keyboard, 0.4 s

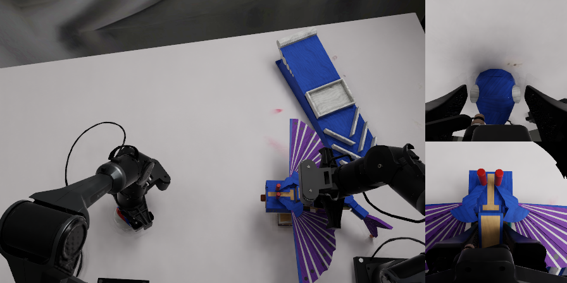R 135 731 197, -43 90 2, 5 0 100, 31. L -290 812 188, -31 92 -24, 61 -1 -79, 86. Camera 843, -9 91 41, 99 10 0

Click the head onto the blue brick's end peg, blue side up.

R> x31 L> a3 f7 s1
